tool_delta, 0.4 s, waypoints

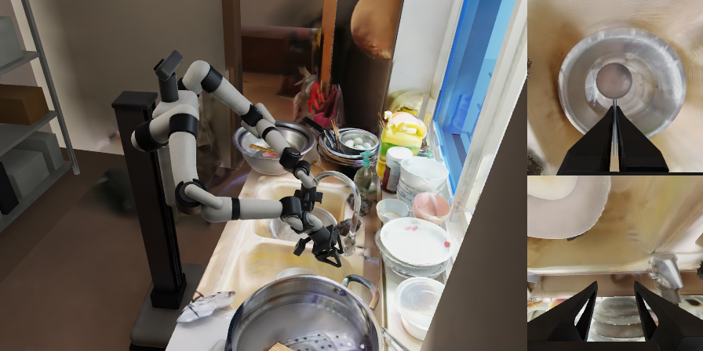R 236 958 944, 61 78 -15, 25 -1 97, 57. L 160 1008 1206, -2 99 -15, -98 1 21, 5. Camera 1143, 0 56 83, 100 0 0

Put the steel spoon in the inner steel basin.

R536594454488487484533 L419540392495496550495
